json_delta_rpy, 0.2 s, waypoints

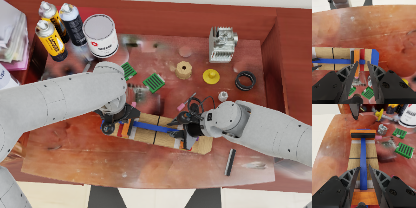R 389 -41 58, 11 65 -75, 99 -16 0, 29. L 387 123 107, 0 0 -100, 11 99 0, 30. Camera 103 -12 972, 38 2 -93, 6 -100 0

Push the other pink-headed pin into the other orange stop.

{"right": {"position": {"x": -0.9, "y": -2.7, "z": 3.1}, "rotation": {"roll": -0.1, "pitch": 0.0, "yaw": 0.2}}, "left": {"position": {"x": -0.2, "y": 0.1, "z": -0.1}, "rotation": {"roll": 0.0, "pitch": -0.1, "yaw": 0.1}, "grip": 0.37}}
